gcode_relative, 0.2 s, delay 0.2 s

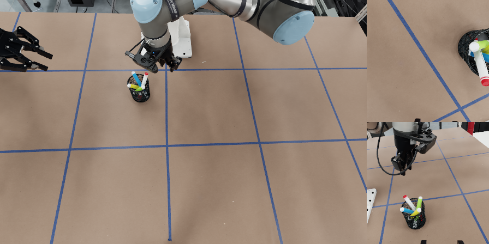R 405 -368 302, 8 78 -62, 99 -15 -6, 43. L 336 5 190, -19 15 -97, -57 -82 -2, 44. Camera 850 1 807, -41 8 -91, 6 100 6

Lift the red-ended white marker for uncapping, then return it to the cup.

T1 G91 G1 X-0.6 Y5.3 Z0.5 A0.5 B-0.4 C1.0 S42.5
T2 G91 G1 X-2.9 Y-15.1 Z-1.2 A0.2 B0.4 C-0.6 S39.4
